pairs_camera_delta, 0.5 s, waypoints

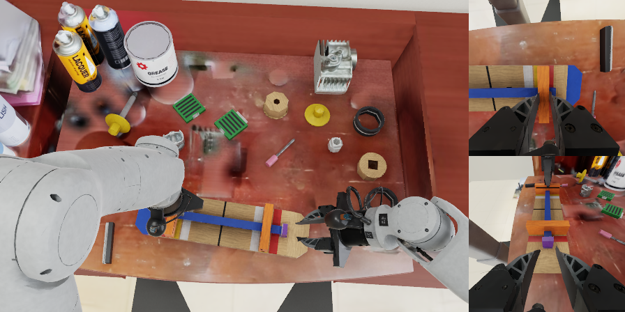R 140 159 910, -72 16 67, 15 -91 38, 34. L -135 122 935, 0 37 93, -99 -14 6, 19. Camera 972, 0 -38 -93

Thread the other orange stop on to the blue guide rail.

R: position x=+0 y=+0 z=+0 grip=+1 | L: position x=+10 y=+1 z=+0 rotation rx=+0.1 ry=+0.0 rz=-0.1
